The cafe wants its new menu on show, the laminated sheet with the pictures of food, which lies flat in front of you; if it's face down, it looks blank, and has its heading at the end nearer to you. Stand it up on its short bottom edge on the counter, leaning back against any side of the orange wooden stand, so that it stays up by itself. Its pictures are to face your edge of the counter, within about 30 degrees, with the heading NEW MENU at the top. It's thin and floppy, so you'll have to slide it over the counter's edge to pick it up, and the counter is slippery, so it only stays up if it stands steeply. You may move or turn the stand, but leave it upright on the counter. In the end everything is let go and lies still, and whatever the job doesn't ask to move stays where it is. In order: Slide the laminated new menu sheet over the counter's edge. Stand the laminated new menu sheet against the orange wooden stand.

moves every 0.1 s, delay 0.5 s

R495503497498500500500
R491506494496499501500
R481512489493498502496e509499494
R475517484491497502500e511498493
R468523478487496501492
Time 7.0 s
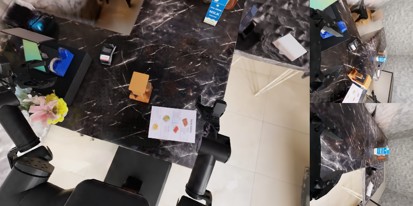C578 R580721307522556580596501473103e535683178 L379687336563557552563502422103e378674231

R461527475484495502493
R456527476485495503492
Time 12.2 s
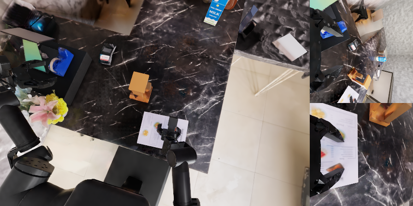C578 R521762268511589544597501474094e529684162 L379687336563557552563502422103e378674231

R479509471497501501500e504496486
R481509474496499500500
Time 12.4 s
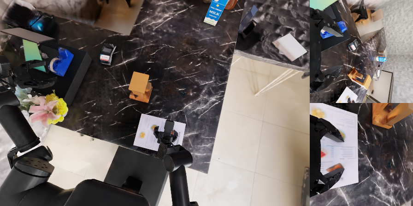C578 R517762264512589544596501473094e527684158 L379687336563557552563502422103e378674231

R483508477496499501500
R486508480497500501500
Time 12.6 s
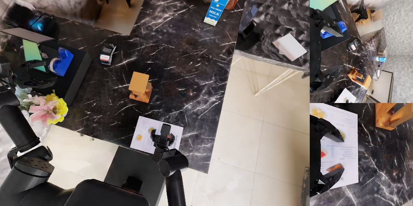C578 R512762259512589544596501471094e525683154 L379687336563557552563502422103e378674231

R489507483e507498495
R490507484497499501500e510498497
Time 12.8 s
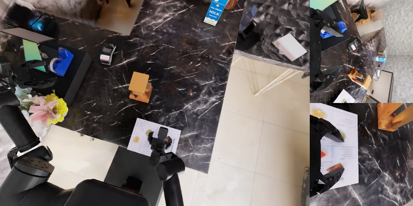C578 R509762255513589544595501469094e525682151 L379687336563557552563502422103e378674231

R492507486
R492507487
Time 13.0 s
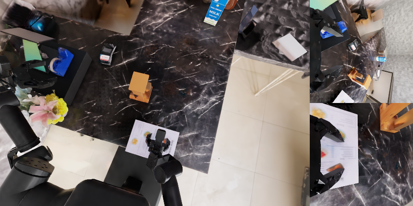C578 R506762253513589543595501469094e524682150 L379687336563557552563502422103e378674231

R491507486498500500500
R492507486
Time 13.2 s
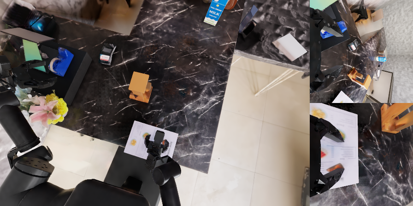C578 R505762251513590542594502467094e525682149 L379687336563557552563502422103e378674231

R493507487497499500500e507499500
R495507489497499500500e508500501
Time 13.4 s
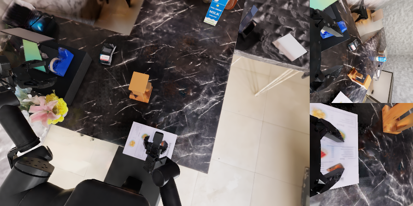C578 R504762250513590542595502468094e526681148 L379687336563557552563502422103e378674231

R498507492
R499507493
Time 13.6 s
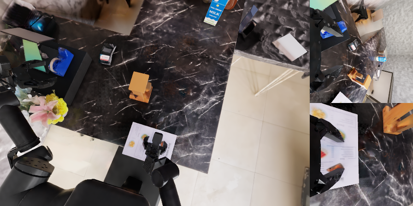C578 R503762249513589543594502467094e525681148 L379687336563557552563502422103e378674231

R499507493
R499507493
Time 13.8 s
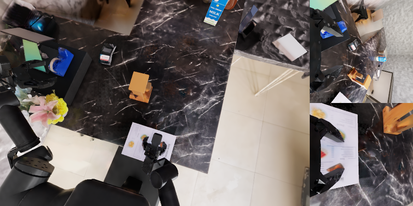C578 R502762248513590542594502467094e526681147 L379687336563557552563502422103e378674231

R499507493
R499506493
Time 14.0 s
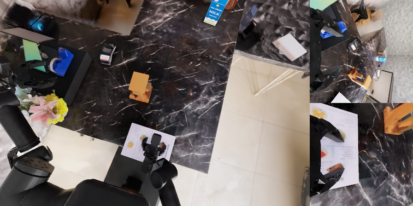C578 R502762248513590542594502467094e527681148 L379687336563557552563502422103e378674231

R499505493
R499505493
R499506493
R499506493
R499503493498499501500
R499499494
R501489493501500505500
R502479494503502509500
R508474487506504513490
R510471480508505518492e531473457
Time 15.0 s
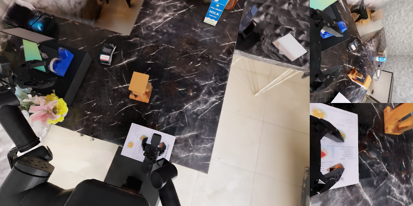C578 R501762248513590542594502467093e527681148 L379687336563557552563502422103e378674231

R516478466508506520483e535460447
R519482461509506520487
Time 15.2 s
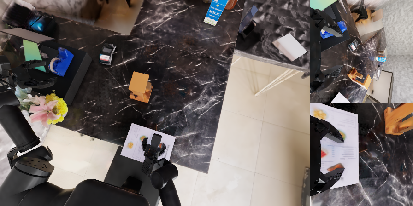C578 R500760247509590542595505468091e528680146 L379687336563557552563502422103e378674231

R519488453508506521481
R519489452508506521486
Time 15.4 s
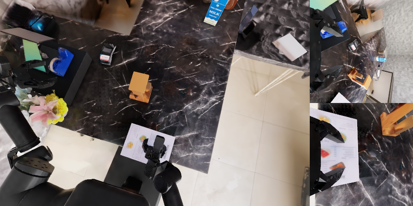C578 R501754246501588547592517466088e532677140 L379687336563557552563502422103e378674231

R520494450507506521484
R520498449507506521490
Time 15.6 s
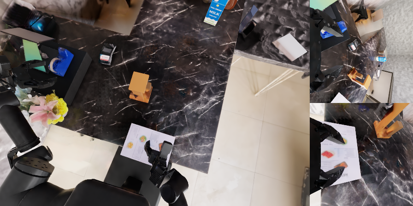C578 R503748241490584554587534464080e539670130 L379687336563557552563502422103e378674231

R522504448507506521490
R521507448507506521494
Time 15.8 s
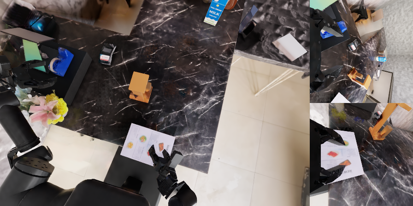C578 R506744234478576562578551465070e544660120 L379687336563557552563502422103e378674231

R520510452507506520493
R519512456508506520495
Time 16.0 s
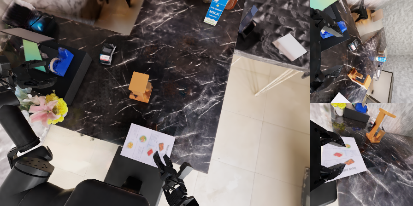C578 R509741225469566569567566466060e547650113 L379687336563557552563502422103e378674231

R515521468507505518495
R509530478506505517500
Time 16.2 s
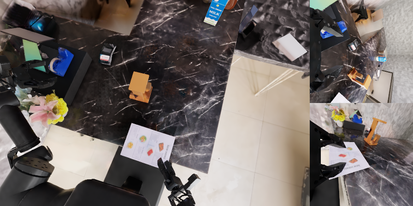C578 R512739216462554575553579470054e548643109 L379687336563557552563502422103e378674231

R504532493506504514500e481545523
R500535501504503510500
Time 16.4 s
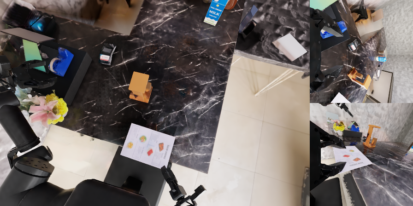C578 R515740206457542580538589474050e548641108 L379687336563557552563502422103e378674231

R501527506503503506500
R500520505502502504500
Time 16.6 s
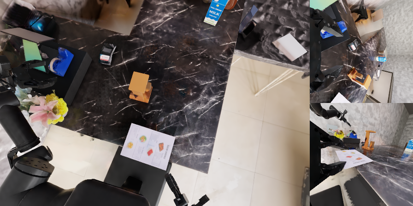C578 R518743198455531584525595479047e546646109 L379687336563557552563502422103e378674231

R500509503
R499503502
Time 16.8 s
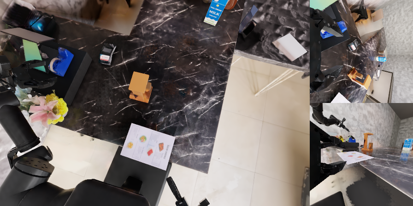C578 R518749195454521586513598483045e543654114 L379687336563557552563502422103e378674231

hold
hold
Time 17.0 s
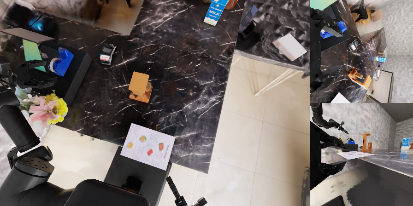C578 R519755196455517588508599485045e540661119 L379687336563557552563502422103e378674231

hold
R495501506
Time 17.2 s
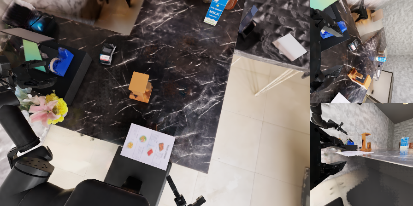C578 R519757197455515588506599486045e539663121 L379687336563557552563502422103e378674231

R491501513501501501500
R485501524502501501495
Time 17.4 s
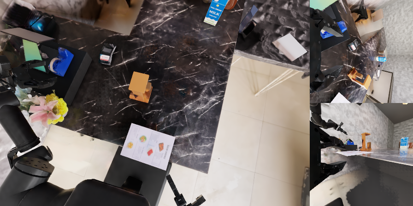C578 R519757197456515588506599486045e539664122 L379687336563557552563502422103e378674231

R480503531501501500495
R482502532501501500492
R485501529502501500493
R490501521501501500494
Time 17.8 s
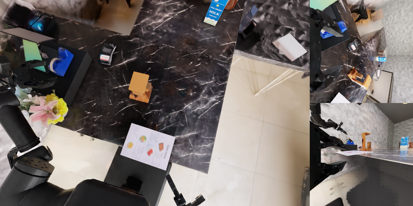C578 R517758199456515589506599486045e538665122 L379687336563557552563502422103e378674231

R494501514
R498499506500500500492
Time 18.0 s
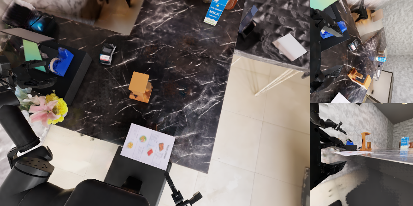C578 R513759205456515589506599486042e536667124 L379687336563557552563502422103e378674231

R499498503500500500492
R500495500500500500492
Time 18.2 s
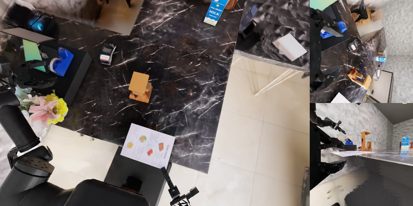C578 R510759210457514589505599487037e534669126 L379687336563557552563502422103e378674231

R501494499500500500492
R501494498500500500492
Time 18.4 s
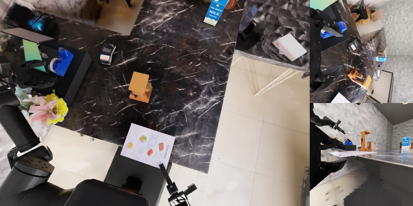C578 R509759213457514589505599487035e533670127 L379687336563557552563502422103e378674231

R501494499500500500492
R501496499499500500492
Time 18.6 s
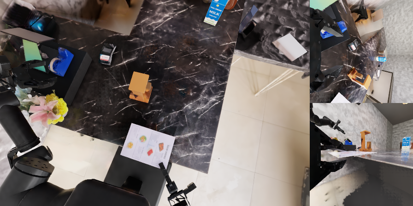C578 R509759214457513589505599488030e533670127 L379687336563557552563502422103e378674231

R502499499499500500492
R501500499500500500492
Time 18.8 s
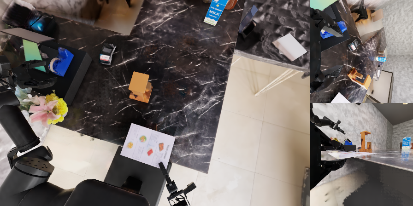C578 R508758214457513589505599488025e533669126 L379687336563557552563502422103e378674231

R501500499500501500493
R501500499500501500494
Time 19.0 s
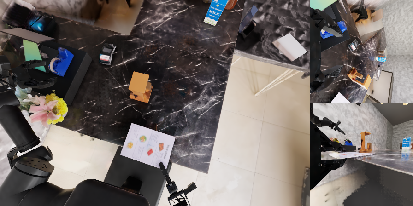C578 R508756214457513589505599488020e534668125 L379687336563557552563502422103e378674231

R501500500500500500495
R501500500500500499495
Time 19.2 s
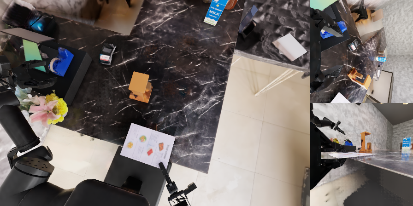C578 R508756214457513589505599487015e534668124 L379687336563557552563502422103e378674231

R501500500500500499495
hold
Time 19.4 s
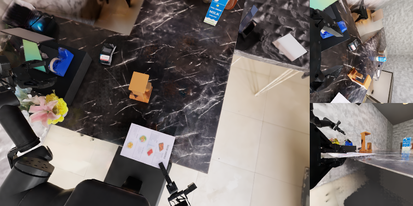C578 R508756214457513589505599488010e534668124 L379687336563557552563502422103e378674231

hold
hold
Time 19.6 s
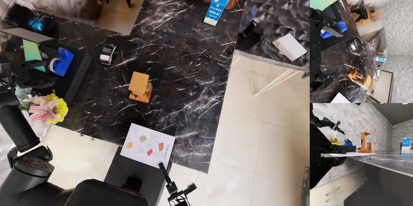C578 R508756214457513589505599487005e534668124 L379687336563557552563502422103e378674231

R500493500500500500506
R501487500
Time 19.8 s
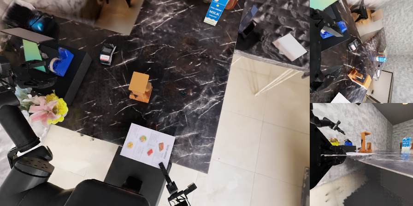C578 R509756214457514589505599488002e534668124 L379687336563557552563502422103e378674231

R500474503502497498500
R498464506503495496500
R497456513505490493500
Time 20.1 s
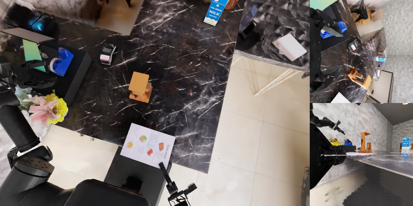C578 R509756214457514589505599487002e534667124 L379687336563557552563502422103e378674231

R495453518507487490500
R495454521508486489500
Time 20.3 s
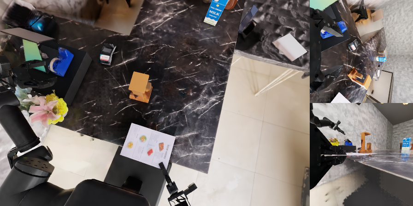C578 R509754214457514589506599488002e535666122 L379687336563557552563502422103e378674231

R494458520507486490500
R496469515505489493500
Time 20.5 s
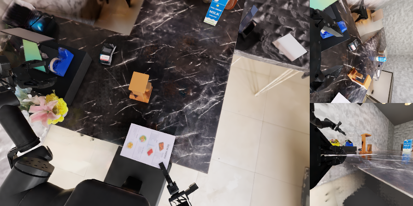C578 R509747216455513588509599490002e538662119 L379687336563557552563502422103e378674231

R498478511504493495500
R498490505502496498500e502499500
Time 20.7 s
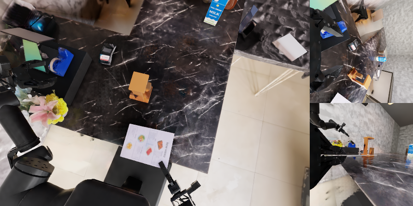C578 R508738220447514584518598495002e543658117 L379687336563557552563502422103e378674231

R499496502e497502499
hold
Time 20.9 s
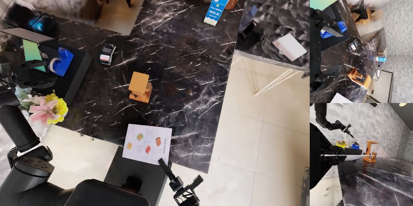C578 R507729224440514579525597501002e548655117 L379687336563557552563502422103e378674231

hold
hold
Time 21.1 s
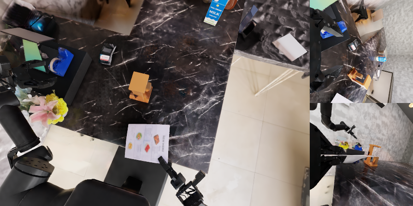C578 R507725226437515576529596505002e552653118 L379687336563557552563502422103e378674231

hold
R499496503501498498500
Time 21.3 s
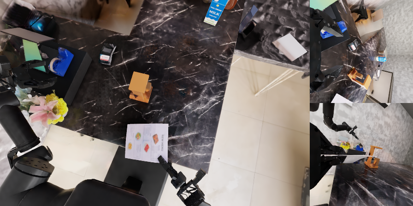C578 R506724226436515575529595506002e552653118 L379687336563557552563502422103e378674231

R499492506502496497500
R498483513505493494500
